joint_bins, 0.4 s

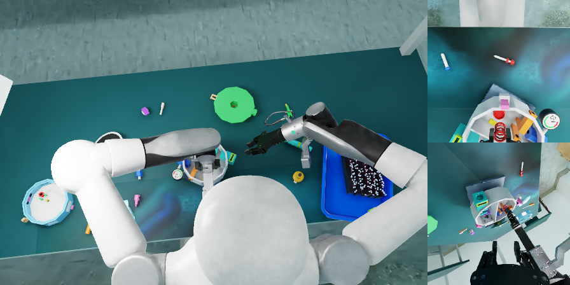R joints 110 61 -120 -104 -89 -38 -41, 368 -93 246, -5 75 -66, -83 34 45, 31. L joints -105 25 118 -104 -1 -12 -66, 340 57 136, 0 -1 -100, -1 100 -1, 21. Camera 8 51 1260, 36 -2 -93, -9 -100 -1

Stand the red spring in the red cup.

128 128 128 128 128 128 128 118 134 125 132 129 134 132 133 0
